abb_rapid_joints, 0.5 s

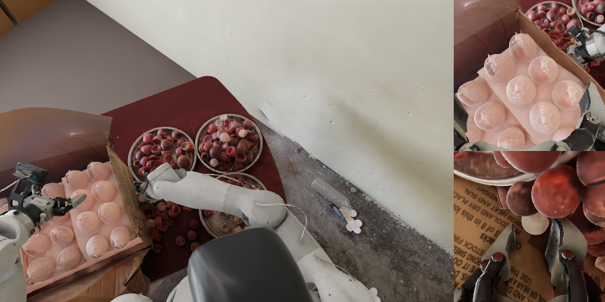R joints -14 -114 -9 -41 127 44 -28, 411 305 44, 13 51 -85, -73 -53 -42, 35. L joints 128 -29 -162 -118 -7 -19 -76, 360 439 342, 75 -30 -58, -39 -92 -2, 126. Camera 43 17 1169, 42 -3 -91, -9 -100 -1
T_ROB_R: MoveAbsJ [-13.8,-114.1,-8.6,-41.4,126.6,44.3,-27.9], vmax, fine, tool0;
T_ROB_R: g_MoveTo 34.9;
T_ROB_L: MoveAbsJ [127.9,-29.5,-162.3,-118.2,-7.3,-18.6,-75.6], vmax, fine, tool0;
T_ROB_L: g_MoveTo 126.2;

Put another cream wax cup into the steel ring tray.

T_ROB_R: MoveAbsJ [-10.2,-106.5,-4.7,-55.2,132.9,43.3,-37.5], vmax, fine, tool0;
T_ROB_R: g_MoveTo 0.0;
